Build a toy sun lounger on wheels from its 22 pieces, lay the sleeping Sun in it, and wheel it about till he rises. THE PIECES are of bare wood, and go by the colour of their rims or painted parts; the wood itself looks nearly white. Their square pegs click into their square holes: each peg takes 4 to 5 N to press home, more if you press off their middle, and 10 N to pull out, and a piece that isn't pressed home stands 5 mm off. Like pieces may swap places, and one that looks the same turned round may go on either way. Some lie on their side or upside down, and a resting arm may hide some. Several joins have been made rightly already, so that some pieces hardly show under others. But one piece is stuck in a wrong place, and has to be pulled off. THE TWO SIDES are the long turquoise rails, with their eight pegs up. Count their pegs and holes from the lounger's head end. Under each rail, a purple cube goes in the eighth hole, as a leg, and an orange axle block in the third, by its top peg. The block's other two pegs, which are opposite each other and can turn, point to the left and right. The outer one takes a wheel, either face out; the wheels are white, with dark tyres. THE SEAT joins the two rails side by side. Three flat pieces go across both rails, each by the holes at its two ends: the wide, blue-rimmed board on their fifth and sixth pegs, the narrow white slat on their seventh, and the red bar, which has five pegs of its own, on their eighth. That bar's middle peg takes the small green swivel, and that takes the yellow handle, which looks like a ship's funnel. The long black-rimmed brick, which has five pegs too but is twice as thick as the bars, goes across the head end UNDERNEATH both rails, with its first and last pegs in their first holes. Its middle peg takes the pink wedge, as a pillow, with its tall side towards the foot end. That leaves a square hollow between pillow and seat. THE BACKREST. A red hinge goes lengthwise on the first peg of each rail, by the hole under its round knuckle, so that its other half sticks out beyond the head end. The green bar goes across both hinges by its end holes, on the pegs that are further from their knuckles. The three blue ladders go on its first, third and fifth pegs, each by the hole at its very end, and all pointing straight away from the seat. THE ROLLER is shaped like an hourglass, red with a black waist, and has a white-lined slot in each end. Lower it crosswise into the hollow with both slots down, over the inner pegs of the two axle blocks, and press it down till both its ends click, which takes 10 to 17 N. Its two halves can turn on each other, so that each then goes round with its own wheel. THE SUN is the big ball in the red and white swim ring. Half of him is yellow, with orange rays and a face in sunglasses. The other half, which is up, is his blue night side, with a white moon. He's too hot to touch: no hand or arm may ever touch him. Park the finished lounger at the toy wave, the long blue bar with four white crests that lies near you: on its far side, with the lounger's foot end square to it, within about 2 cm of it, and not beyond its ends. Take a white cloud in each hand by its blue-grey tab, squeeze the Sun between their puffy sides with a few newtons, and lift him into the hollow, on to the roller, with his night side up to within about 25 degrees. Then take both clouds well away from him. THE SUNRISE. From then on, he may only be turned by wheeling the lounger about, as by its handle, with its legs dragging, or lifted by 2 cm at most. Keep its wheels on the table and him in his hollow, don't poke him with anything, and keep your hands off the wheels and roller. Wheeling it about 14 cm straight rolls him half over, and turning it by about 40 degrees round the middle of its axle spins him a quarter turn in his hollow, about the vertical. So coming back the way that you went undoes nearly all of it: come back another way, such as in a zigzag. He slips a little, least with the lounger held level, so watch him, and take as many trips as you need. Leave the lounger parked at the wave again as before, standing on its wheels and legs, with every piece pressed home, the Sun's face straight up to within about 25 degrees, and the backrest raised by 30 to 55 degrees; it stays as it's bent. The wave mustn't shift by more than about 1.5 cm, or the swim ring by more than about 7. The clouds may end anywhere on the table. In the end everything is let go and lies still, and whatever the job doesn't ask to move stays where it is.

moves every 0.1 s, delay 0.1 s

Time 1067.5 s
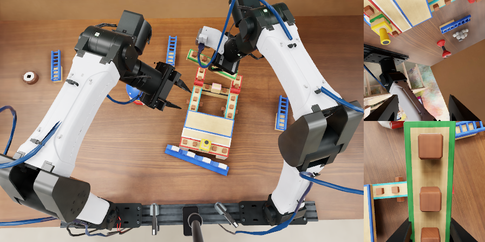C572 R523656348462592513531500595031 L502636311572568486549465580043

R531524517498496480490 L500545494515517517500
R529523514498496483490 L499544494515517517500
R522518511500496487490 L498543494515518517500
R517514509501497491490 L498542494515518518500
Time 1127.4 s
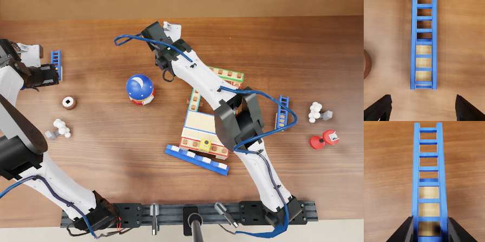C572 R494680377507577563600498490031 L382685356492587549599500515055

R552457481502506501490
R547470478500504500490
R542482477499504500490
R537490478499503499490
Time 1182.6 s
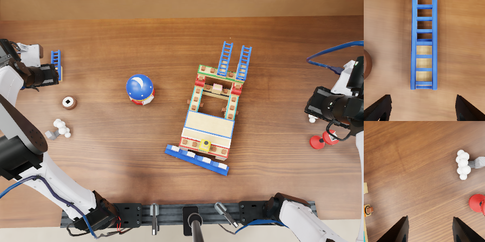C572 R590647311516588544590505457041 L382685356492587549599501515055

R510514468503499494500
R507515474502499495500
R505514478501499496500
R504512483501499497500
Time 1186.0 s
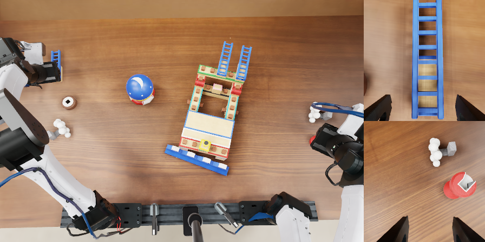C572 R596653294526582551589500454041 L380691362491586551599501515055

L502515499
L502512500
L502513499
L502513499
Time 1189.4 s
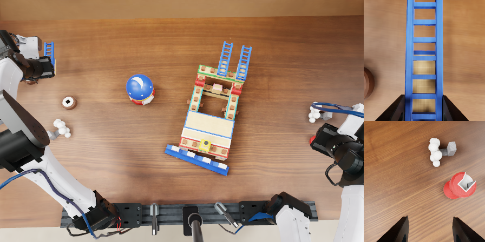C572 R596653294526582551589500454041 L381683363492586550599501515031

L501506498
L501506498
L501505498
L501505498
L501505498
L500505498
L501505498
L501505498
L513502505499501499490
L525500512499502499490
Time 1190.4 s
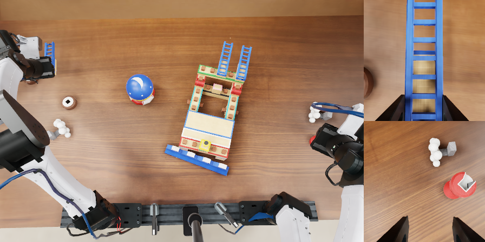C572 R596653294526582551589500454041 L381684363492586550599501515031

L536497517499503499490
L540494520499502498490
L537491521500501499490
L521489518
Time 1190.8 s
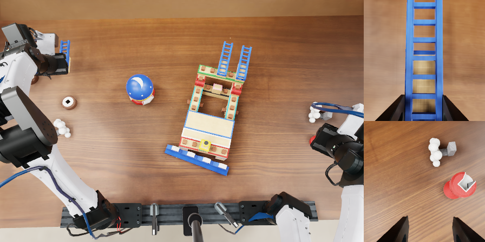C572 R596653294526582551589500454041 L394684367496588547600500508031

L521489517502498500490
L525490515501498499490
L531488518501499499490
L525489516
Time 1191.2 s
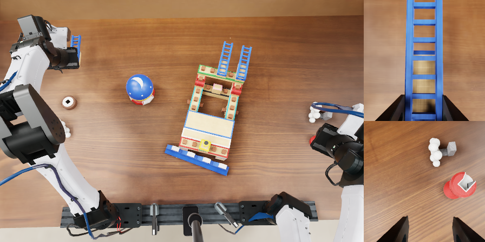C572 R596653294526582551589500454041 L404682371497588547600501505031

L525489516502499499490
L527491513501499499490
L532489515
L526491513501499500490
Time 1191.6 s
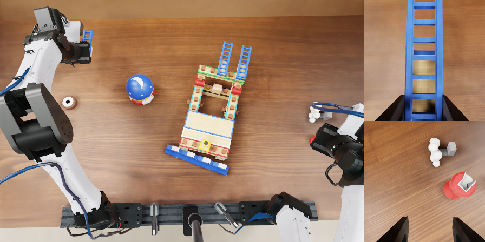C572 R596653294526582551589500454041 L415679374499588547600500502031

L528491512501499499490
L528491511501499499490
L532491512
L526493511501499499490
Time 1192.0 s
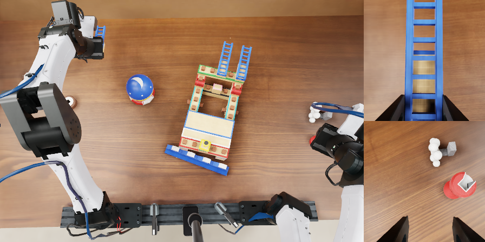C572 R596653294526582551589500454041 L426677376501588547600500498031

L528493510
L529494508501499500490
L534494508501499500490
L527495507
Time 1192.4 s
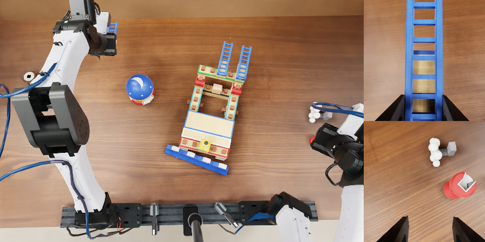C572 R596653294526582551589500454041 L438674378502588547600500495031

L528494507501499499490
L529493505
L533492505501498500490
L528495505
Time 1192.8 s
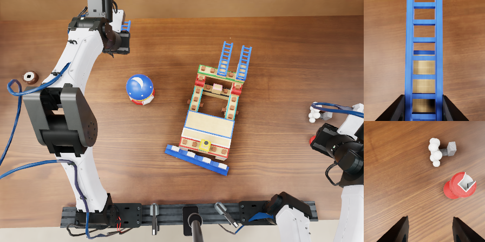C572 R596653294526582551589500454041 L449672378503588547600500492031

L529495504501499499490
L529495503500498499490
L533493503501498499490
L528496504
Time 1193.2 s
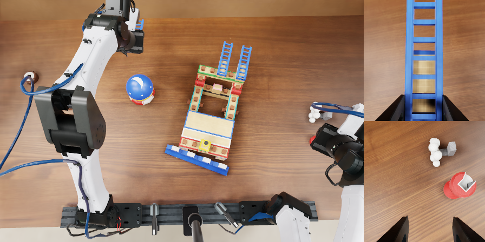C572 R596653294526582551589500454041 L460669377505588547599501489031

L529499500500499499490
L529498498500499500490
L534495499
L528497501
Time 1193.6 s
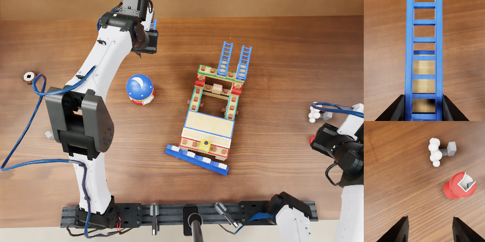C572 R596653294526582551589500454041 L472667375506588547599501485031

L529497500501499499490
L529499497
L533498495500499500490
L527499498
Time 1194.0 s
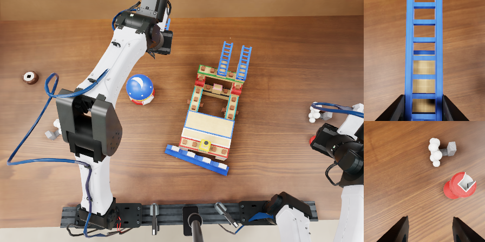C572 R596653294526582551589500454041 L483664373508588547598501482031

L528499496501499499490
L528499494500498500490
L532498492500498500490
L527498496
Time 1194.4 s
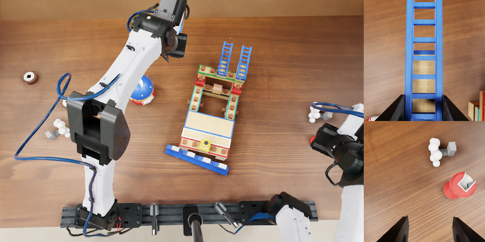C572 R596653294526582551589500454041 L493662369509588547598501479031

L528499494501498499490
L527500492501498500490
L528498492501498500490
L525499494
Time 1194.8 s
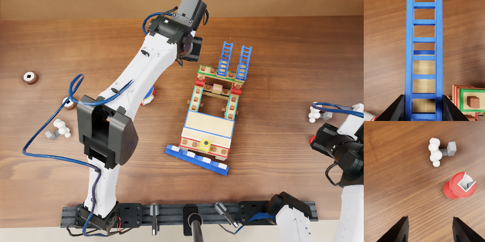C572 R596653294526582551589500454041 L504659364511587547597501476031

L521500495501498499490
L515503497
L513504497500497500490
L513504497
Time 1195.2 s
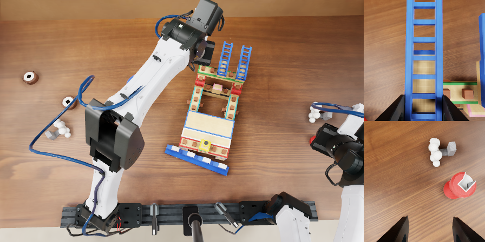C572 R596653294526582551589500454041 L511658360513587548597500474031

L512504499
L508504501501497500490
L506506502
L506508502
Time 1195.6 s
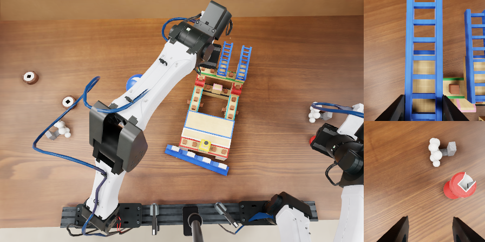C572 R596653294526582551589500454041 L515657358513587548596501473031

L506510501
L506512500500498500490
L504513501
L501513501
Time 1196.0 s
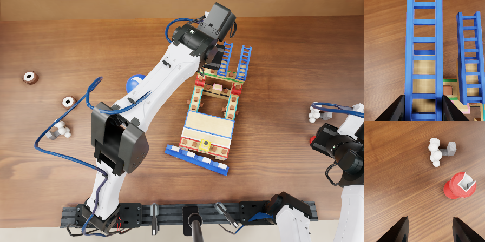C572 R596653294526582551589500454041 L518657358514586549596500473031

L500511502
L499511502499497501490
L499512502499497501490
L499512502
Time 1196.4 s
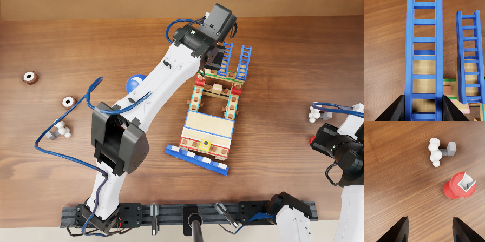C572 R596653294526582551589500454041 L518657358514586549596500473031

L499511501
L499507500
L500502500
hold
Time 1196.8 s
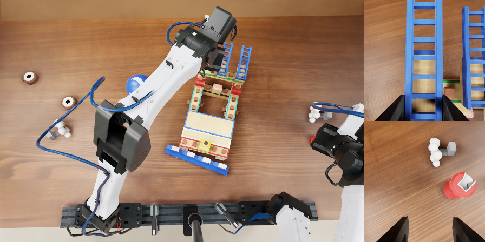C572 R596653294526582551589500454041 L518660358512587549597501475031

hold
L500504500
L500509500
L499509499
L499506499
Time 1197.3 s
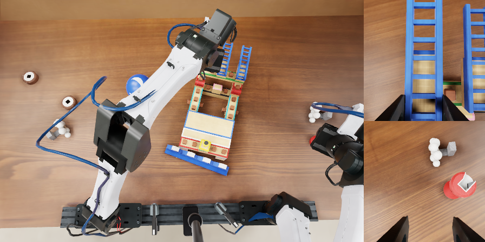C572 R596653294526582551589500454041 L518663358512587549597501475031

L500504499
L500505499
L500504499
L500502499
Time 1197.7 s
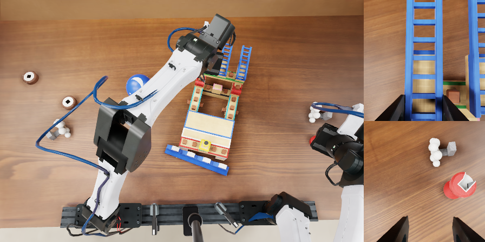C572 R596653294526582551589500454041 L518666358511587548597501475031

L500502499
hold
L500496499
L500494499
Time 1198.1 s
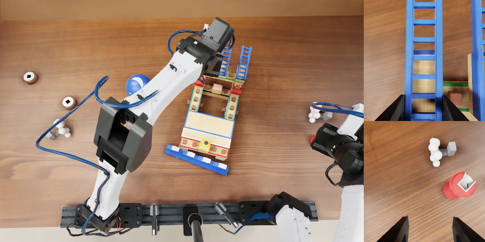C572 R596653294526582551589500454041 L518669358511587548597501475031

L500494499
L500494499
L500495499
L500495499
L500494500
L500494500
L500494500
L500494500
L500494500
L500494500
L499498500
L498501501
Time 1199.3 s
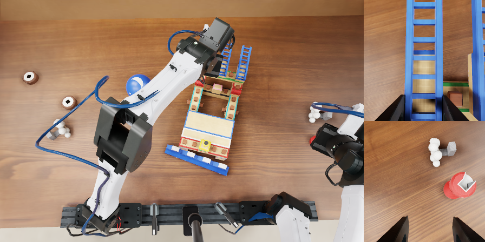C572 R596653294526582551589500454041 L518669358511587548597501475031

L498506501
L499510502
L499510502
L498512501
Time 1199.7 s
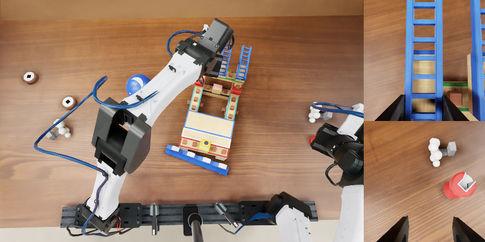C572 R596653294526582551589500454041 L518669358512586549597501475031

L497513500498500500490
L497515500
L497515499
L498515499497500501490
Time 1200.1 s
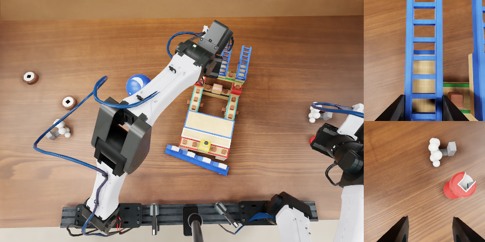C572 R596653294526582551589500454041 L518669358512586550597501475031

L497514499497500501490
L497514499497500501490
L497514499496500501490
L497514499497500501490
L499514499497500501490
L499514498497500501490
L499513498497500501490
L499513498497500501490
L499512499497500501490
L499512499497500501490
L499512499497500501490
L499511499
L499508499
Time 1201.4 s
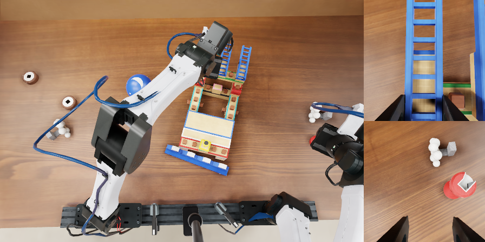C572 R596653294526582551589500454041 L518671358512586549597500475031

L499507499
L499507499
L499507499
L499507499
L499507499
L499507499
L499507499
L499507499
L499507499
L499507499
L500501500499500501490
L500496501500500500490
L501495502
L501495501
L501495501
L501496502
L501495502
L501495501
L501495502
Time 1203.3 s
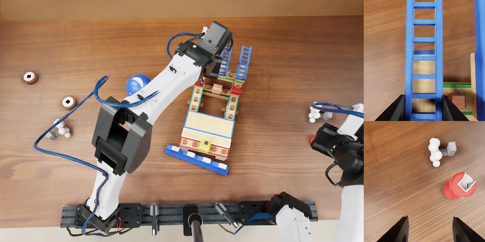C572 R596653294526582551589500454041 L518671358512586549597500475031

L501496501
L501496501
L501496501
L501496501
L501496501
L501496501
L500497501
L500499500
L500499499500500500514
L499500499500500500509
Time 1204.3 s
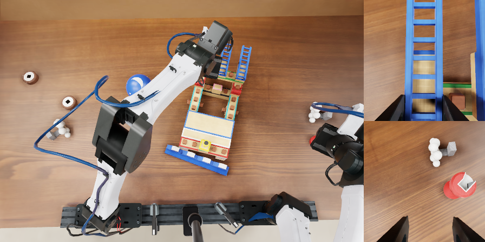C572 R596653294526582551589500454041 L518671358512587549597500475031

L499500499500500500507
L501497502
L501497502
L501497502
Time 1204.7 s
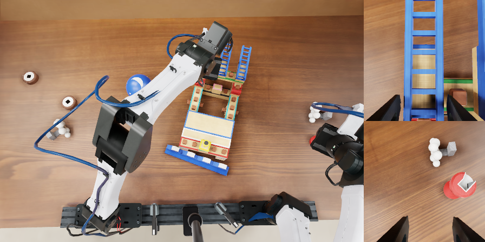C572 R596653294526582551589500454041 L517672357512588547597500475040

L501497502
L500497502
L500498501
hold
hold
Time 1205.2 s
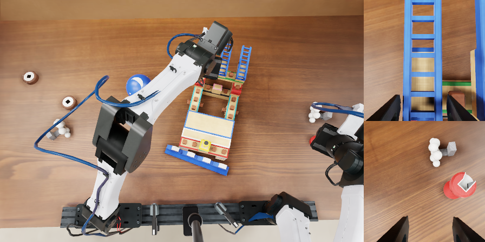C572 R596653294526582551589500454041 L518671357513587548597500475040

L499498500
L499498500
L499497500
L499497500
L500496501
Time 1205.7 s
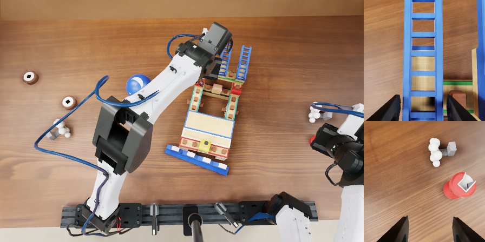C572 R596653294526582551589500454041 L518672357512587547597500475040

L500496500
L500496501
L500496501
L500496501
L501490499
L501484497502501499500
L500473495
L499463494
L491456499502500501500
L485451506503500502500
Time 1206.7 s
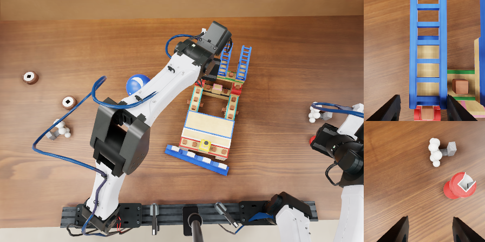C572 R596653294526582551589500454041 L516669354510589544597501475040

L475455513503501505500
L465465518502502508500
L467476518502503508500
L466487517501504510500
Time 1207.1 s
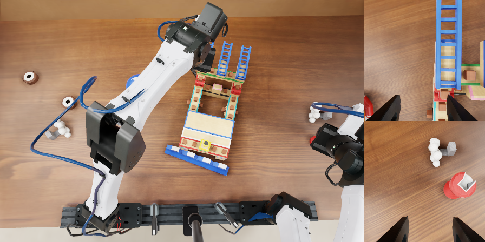C572 R596653294526582551589500454041 L508657356506590544597506476040

L463497512497505512500
L461500512496506513500
L458505512495506513500
L457510509494507513500
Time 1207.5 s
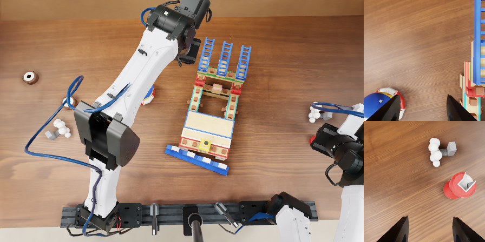C572 R596653294526582551589500454041 L495653358498591541595514474040

L456512507493507514500
L470510506495506510500
L469511504494506510536
L466512503492507511536
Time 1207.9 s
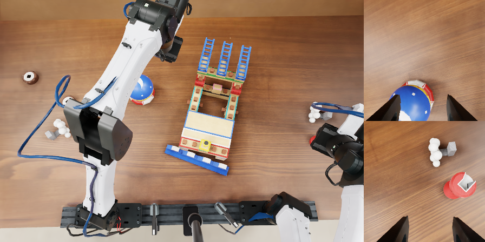C572 R596653294526582551589500454041 L483654360490592537593522470049

L458513501490507512518
L468511504493505509500
L469511504493506509500
L466512501491507509500
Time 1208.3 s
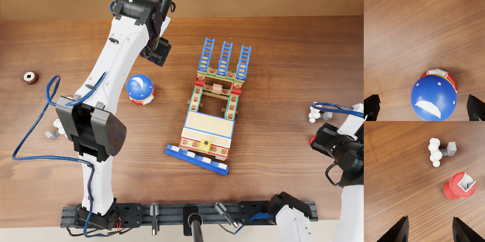C572 R596653294526582551589500454041 L471655359482594530590528465075

L460514500489508510500
L468513502492506508500
L468513502491506508500
L466515498489507508500
